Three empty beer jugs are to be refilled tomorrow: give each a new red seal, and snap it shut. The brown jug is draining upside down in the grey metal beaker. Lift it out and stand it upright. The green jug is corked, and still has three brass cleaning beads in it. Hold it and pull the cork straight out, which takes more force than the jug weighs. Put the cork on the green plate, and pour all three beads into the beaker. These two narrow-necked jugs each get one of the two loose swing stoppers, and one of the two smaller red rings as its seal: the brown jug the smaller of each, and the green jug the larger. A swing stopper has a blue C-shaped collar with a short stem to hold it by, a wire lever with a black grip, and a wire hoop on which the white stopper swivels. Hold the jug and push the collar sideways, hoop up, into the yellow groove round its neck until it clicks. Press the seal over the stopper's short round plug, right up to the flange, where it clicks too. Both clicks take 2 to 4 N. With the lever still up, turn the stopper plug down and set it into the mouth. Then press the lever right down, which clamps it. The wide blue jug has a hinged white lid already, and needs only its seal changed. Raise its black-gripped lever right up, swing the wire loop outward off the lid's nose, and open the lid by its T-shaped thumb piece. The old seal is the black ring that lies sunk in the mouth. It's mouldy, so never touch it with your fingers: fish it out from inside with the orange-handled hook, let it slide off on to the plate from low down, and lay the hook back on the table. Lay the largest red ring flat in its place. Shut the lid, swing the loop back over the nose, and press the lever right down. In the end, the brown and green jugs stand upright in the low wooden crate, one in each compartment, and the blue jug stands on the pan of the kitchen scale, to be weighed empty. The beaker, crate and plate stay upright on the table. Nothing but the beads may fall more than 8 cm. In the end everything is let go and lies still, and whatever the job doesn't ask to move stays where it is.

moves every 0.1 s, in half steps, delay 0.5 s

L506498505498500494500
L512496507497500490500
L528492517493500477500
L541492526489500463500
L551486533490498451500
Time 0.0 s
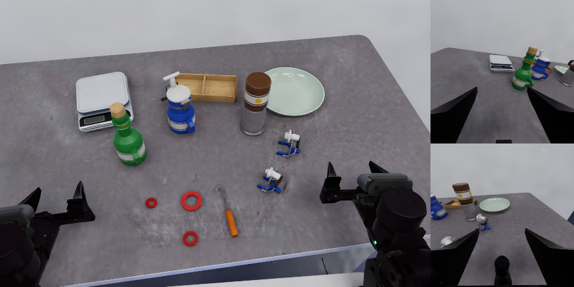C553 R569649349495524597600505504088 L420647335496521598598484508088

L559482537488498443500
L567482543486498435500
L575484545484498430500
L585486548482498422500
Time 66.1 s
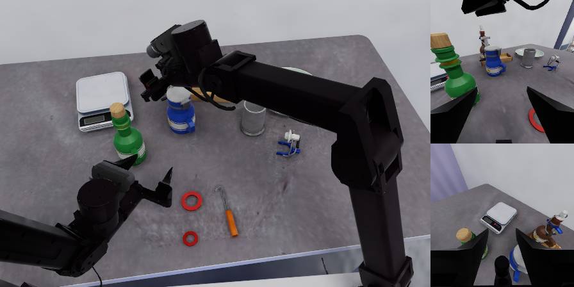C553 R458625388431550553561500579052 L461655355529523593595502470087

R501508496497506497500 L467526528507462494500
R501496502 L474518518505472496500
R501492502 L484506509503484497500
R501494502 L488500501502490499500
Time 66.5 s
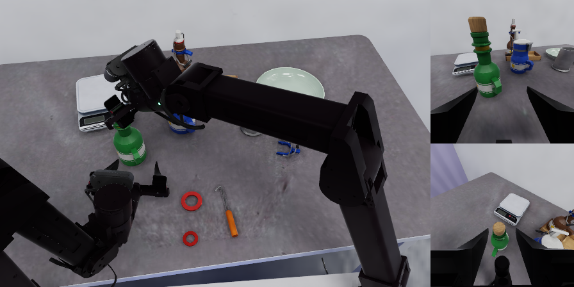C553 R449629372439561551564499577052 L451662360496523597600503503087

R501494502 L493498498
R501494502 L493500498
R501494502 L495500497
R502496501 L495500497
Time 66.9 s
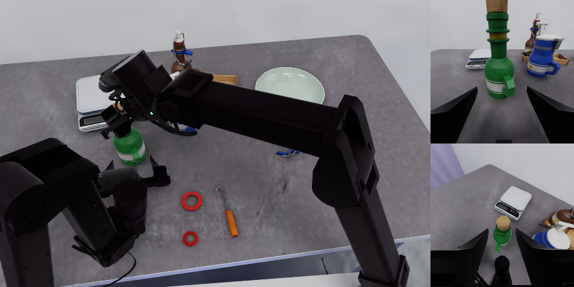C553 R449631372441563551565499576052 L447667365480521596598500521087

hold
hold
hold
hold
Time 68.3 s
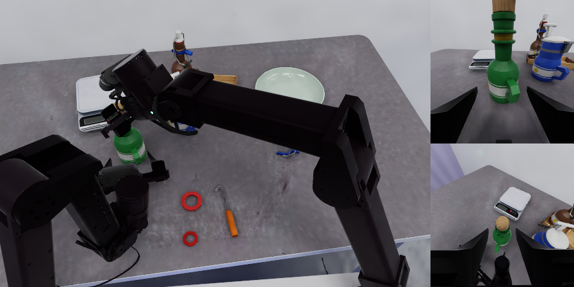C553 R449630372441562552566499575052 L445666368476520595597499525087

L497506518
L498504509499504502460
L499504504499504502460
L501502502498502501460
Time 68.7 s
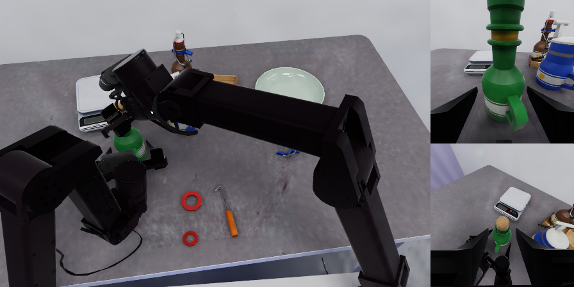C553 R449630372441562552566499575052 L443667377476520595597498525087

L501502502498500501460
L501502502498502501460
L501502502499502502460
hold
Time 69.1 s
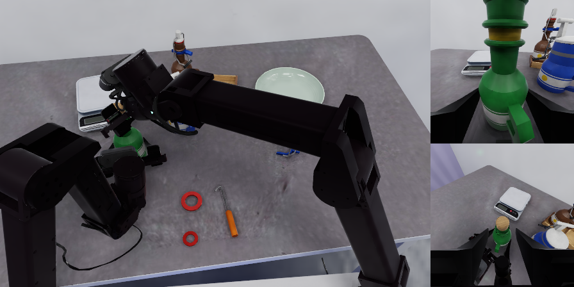C553 R449630372441562552566499575052 L443668379477521595597499524070

hold
hold
hold
hold
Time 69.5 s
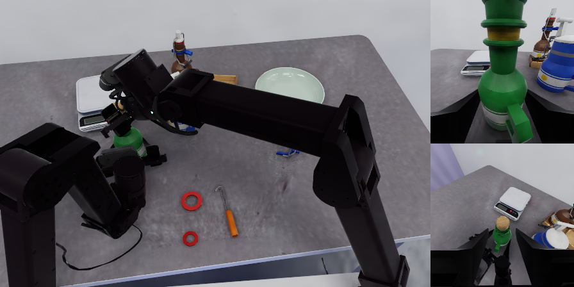C553 R449630372441562552566499575052 L443668379477521595597499524070

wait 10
R498502501498504501500 L499510496496500501490
R497504503498508501500 L498518494492502502490
R493510506498518501500 L499530490488502503490
R490518509498526499500 L498542486483502507490
R486528517498524499500 L499550482479504508490
R485530519498520499500 L498560478474504512490
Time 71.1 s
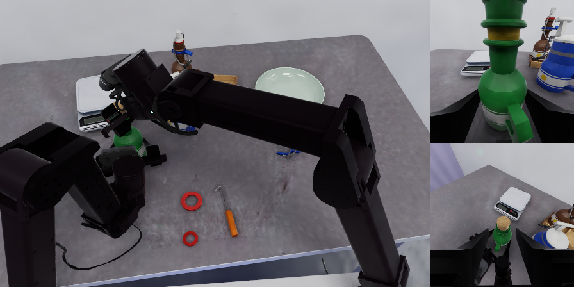C553 R449630372441562552566500575052 L443668379477521595597499523070

R488528522499512498500 L498558480474504512490
R488526518499506498500 L498556480476504509490
R489520513 L498558480476504509490
R493516512 L498558480476504509490
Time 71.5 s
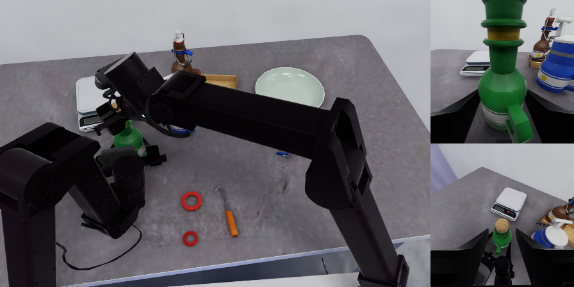C553 R447631374447562559575501566052 L443668379478521595597499523070

R496510507499500498460 L498556480476504509490
R497508503499500498460 L498556480476504509490
R498508501499500498462 L498556480476504509490
R500508500499500498470 L498556480476504509490
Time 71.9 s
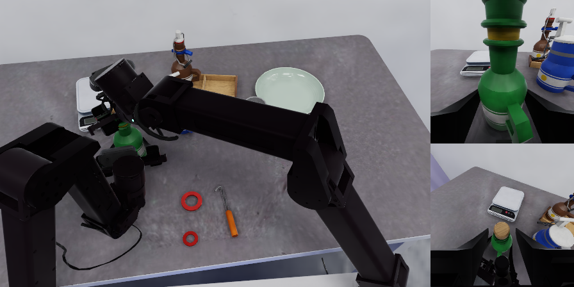C553 R444635377451562561578500563052 L443668379478521595597499523070

R500508500499500498470 L498558480476504509490
R500508500499500498470 L498558480476504509490
R500504500 L498556480476504509490
R500500500 L498556480474504510490
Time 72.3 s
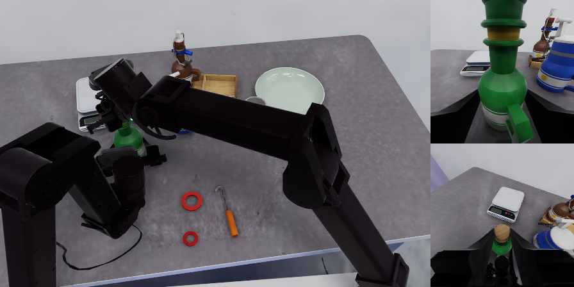C553 R444635378450562561578501562031 L443668379478520595597499523070

R500494500 L498556480474504510490
R500488500 L498558480476504509490
R500482500 L498558480476504509490
R502478499 L498556480476504509490
R502472499 L498556480476504509490
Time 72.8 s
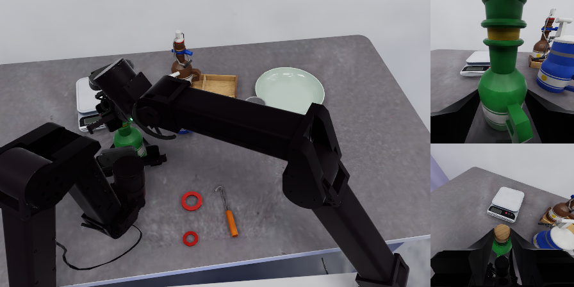C553 R444635378451562561578500562031 L443668379478521595597499523070

R502466499 L498558480476504509490
R500460500 L498558480476504509490
R500454500 L498556480476504509490
R501446502504502507490 L496558478476504509490
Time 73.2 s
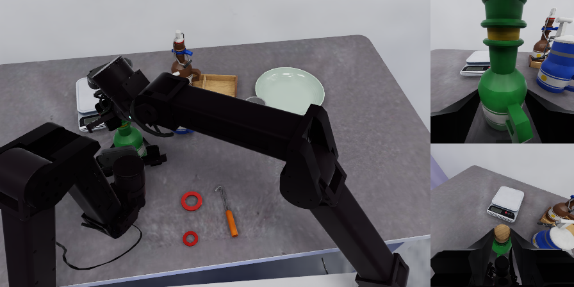C553 R444635378452563561578500562031 L443668379477521595597499523070

R499436502506502507490 L496558478476504509490
R497428503507502510490 L496558478476504509490
R497422505510502512490 L494558479475502507490
R495424506510502514490 L494558479475502507490
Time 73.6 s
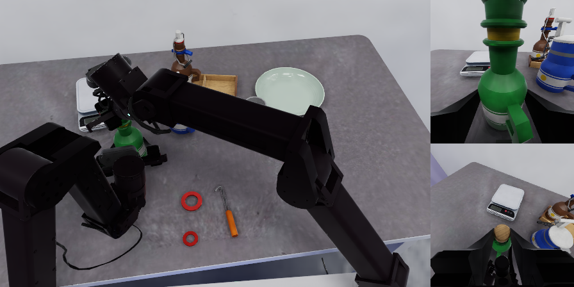C553 R444635377453566559578499563031 L443668379478520595597500523070

R495444506510502512490 L496558478476502509490
R500488500 L496556478476504511490
L496556478476504509490
L496556478476504509490
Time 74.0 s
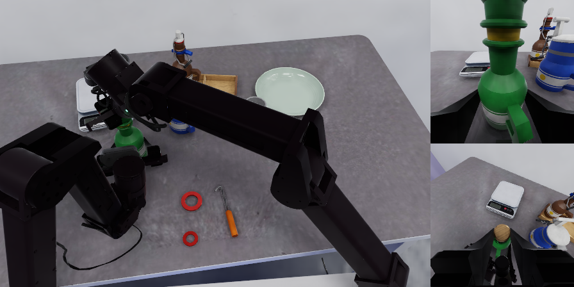C553 R445631377454567558578498563031 L444668379478520595597500522070

L496556478476504509490
L496556478474504510490
L496556478474504510490
L496556478476504511490
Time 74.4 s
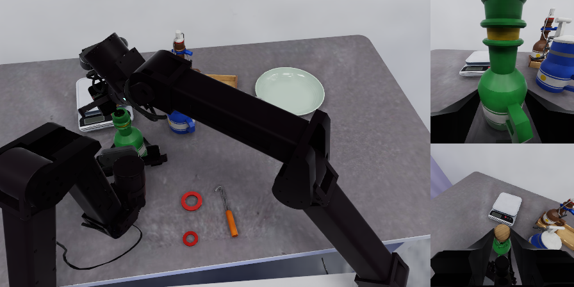C553 R444624378451562561578500562031 L443668379478520595597499523070

L496556478476504511490
L496556478476504511490
L496556478476504511490
L496556478476504511490
R507498504 L496550480477502509490
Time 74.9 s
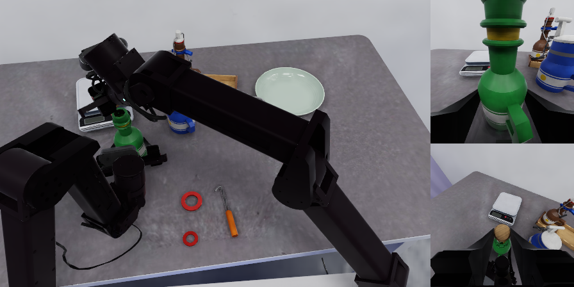C553 R444624378451562561578500562031 L443668379478521595597499523070

R514496506 L497544482481502507490
R537494521 L497528488487500506490
R557492533 L498510494494500502490
R586488552 L499502496498498501490
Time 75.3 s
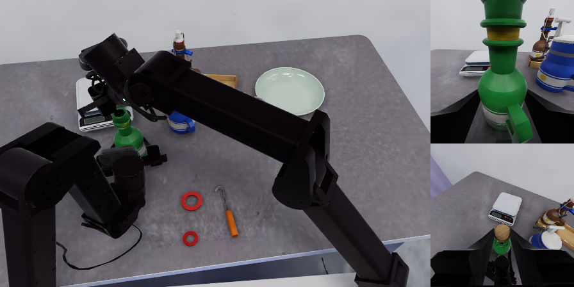C553 R444624378451562561578500562031 L443668379478521595597499522070

R603488562 L498496499502498499490
R612492565 L499490498
R612498565 L499488498
R610510564502494501490 L499470498
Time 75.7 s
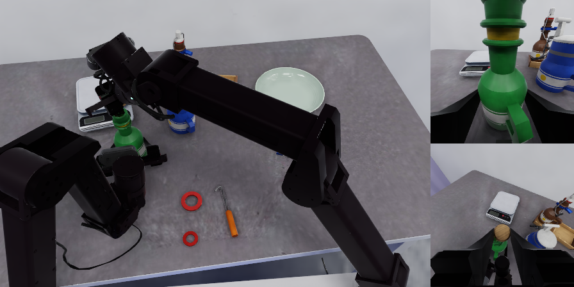C553 R451624380452563561579499562031 L443668379478521595597499522070

R609518562502494499490 L499452498
R608528563 L501446502505498496490
R605536561 L502438508512498492490
R601544561501494502490 L505444511516498491490
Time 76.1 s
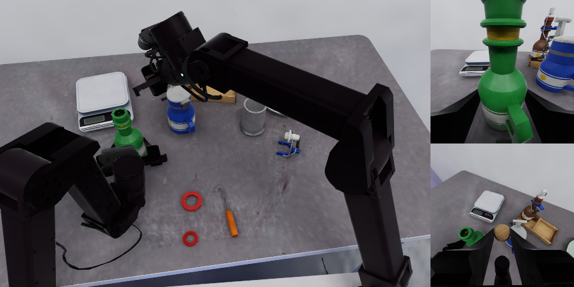C553 R473623393453563562580500560031 L443668379478522595597500522070

R599550561502494501490 L503454512516496491490
R596552560503494503490 L503460512516496491490
R597558562501494502490 L503458512518496489490
R599562561 L504454513519496488490
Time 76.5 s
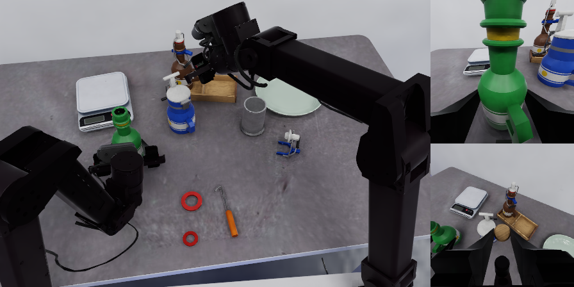C553 R496629406454563562580499560031 L443666377478528593598505521070

R598562559 L504454513519496488490
R598560559501494502490 L503462510516496491490
R597556562502494501490 L502476506511496495490
R589552558502494501490 L501490502
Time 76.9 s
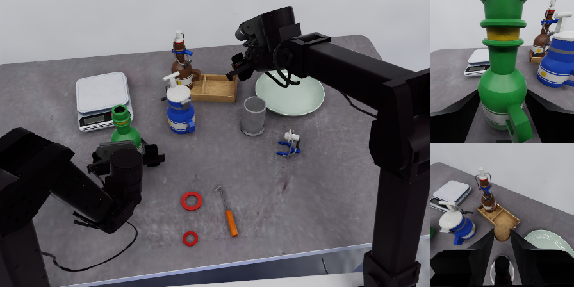C553 R517639418453562563580499560031 L443665377478529593598506521070

R581548551501494502490 L500496500
R551546533501494504490
R528546517499494504490
R504546507499494504490
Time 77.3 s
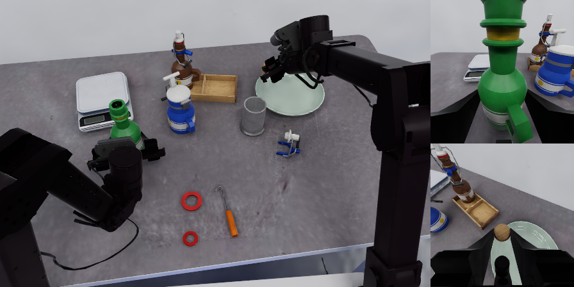C553 R538651430454563562580499560031 L443660379477523595597501523070

R492546502499494504490
R494540500
R495538497
R495528497
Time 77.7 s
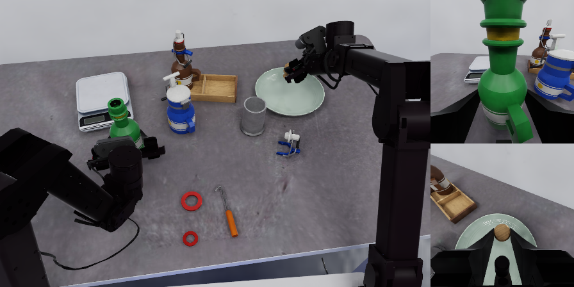C553 R552661438454563563580498560031 L443660379477522595597500523070

R496522499
R495514497499496502516
R497512497499496502516
R497508497497496503513
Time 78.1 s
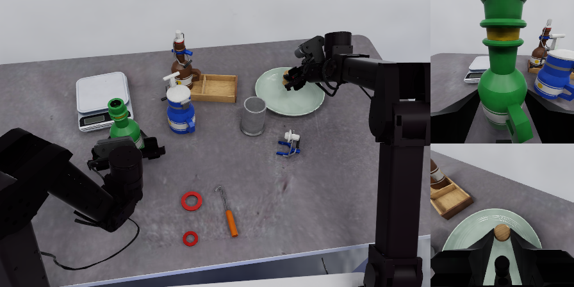C553 R552667439453562563579498561031 L443660379477522595597500523070

R496508495
R496510495
R494508495
R497506497
